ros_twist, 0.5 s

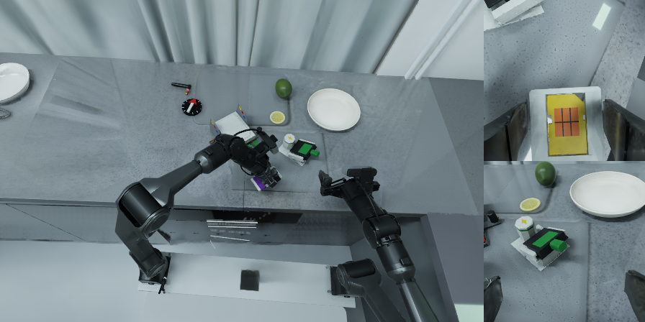R 249 -231 147, 85 20 -49, 19 -98 -7, 94. L 270 -48 78, 7 -58 -81, -84 -48 26, 53. Camera -115 28 873, 47 2 -88, 6 -100 1

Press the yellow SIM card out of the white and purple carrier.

right_twist: {linear: {x: -0.022, y: 0.102, z: 0.088}, angular: {x: 0.61, y: 0.26, z: 0.18}}
right_gripper: {position: 0.087}
left_twist: {linear: {x: -0.010, y: 0.046, z: 0.116}, angular: {x: -0.54, y: 0.28, z: 0.38}}
left_gripper: {position: 0.013}
